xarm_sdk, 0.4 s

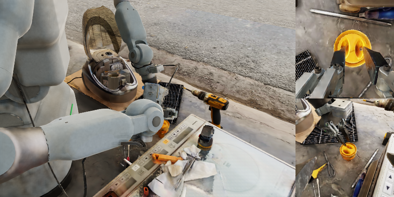R 382 -106 277, 31 77 -56, 92 -38 -1, 100. L 431 37 128, 26 -36 -89, -80 -60 1, 25. Camera 219 -792 828, 14 80 -58, 99 -17 1
right.set_servo_cartesian([381.8, -105.7, 277.1, -179.3, -56.0, 66.9])
right.set_gripper_position(841)
left.set_servo_cartesian([430.7, 37.0, 127.6, 179.5, -26.8, -52.9])
left.set_gripper_position(211)

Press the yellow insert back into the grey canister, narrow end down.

right.set_servo_cartesian([381.7, -105.6, 276.8, -179.2, -55.9, 66.8])
right.set_gripper_position(847)
left.set_servo_cartesian([433.7, 31.2, 114.9, 179.7, -26.4, -55.1])
left.set_gripper_position(204)
